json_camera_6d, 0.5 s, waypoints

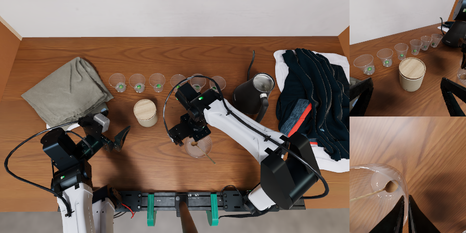R 60 66 727, -13 43 89, -52 -80 31, 7. L -192 15 630, 53 -63 57, 83 52 -20, 94. Camera 786, 0 -33 -94
{"right": {"position": [0.060, 0.066, 0.727], "rotation": [-0.845, 0.422, -0.328, -0.519, -0.796, 0.311], "gripper": 0.007}, "left": {"position": [-0.192, 0.015, 0.630], "rotation": [0.164, -0.578, -0.799, 0.830, 0.519, -0.205], "gripper": 0.094}}

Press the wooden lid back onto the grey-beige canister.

{"right": {"position": [0.026, 0.123, 0.704], "rotation": [-0.863, 0.391, -0.319, -0.485, -0.818, 0.310], "gripper": 0.001}, "left": {"position": [-0.239, 0.002, 0.555], "rotation": [0.025, -0.742, -0.670, 1.000, 0.023, 0.012], "gripper": 0.096}}
